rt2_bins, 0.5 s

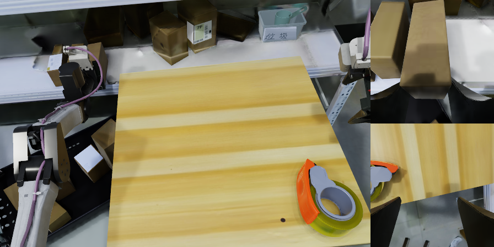R 411 -287 310, 22 63 -75, 97 -3 25, 86. L 743 400 55, 97 10 -22, 10 -100 0, 52. Camera -2 -3 794, 59 8 -81, 5 -100 -6

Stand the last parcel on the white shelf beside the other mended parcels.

0 128 128 128 128 128 128 0 129 128 132 128 126 129 13
